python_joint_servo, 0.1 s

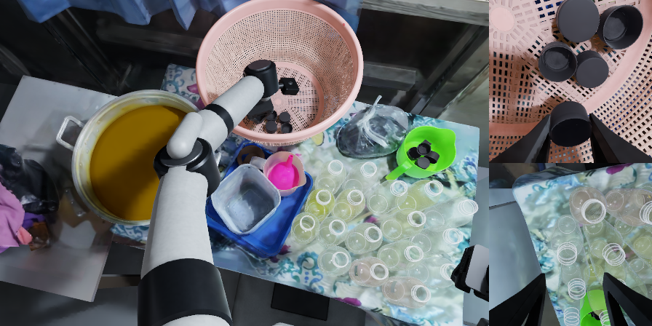R joints -95 100 -100 -133 -27 -49 -62, 179 -228 274, -7 4 -100, 24 97 2, 48. L joints -55 18 -63 -48 0 46 -64, 515 223 66, -13 -1 -99, -86 -49 12, 33. Camera 122 84 919, 28 16 -95, 21 -97 -10
right.servo_j([-1.661, 1.745, -1.739, -2.325, -0.473, -0.850, -1.085])
right.gripper.move(0.048)
left.servo_j([-0.966, 0.316, -1.094, -0.845, 0.008, 0.797, -1.116])
left.gripper.move(0.033)

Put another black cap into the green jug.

right.gripper.move(0.049)
left.servo_j([-1.075, 0.463, -1.151, -1.074, 0.141, 0.855, -1.083])
left.gripper.move(0.027)
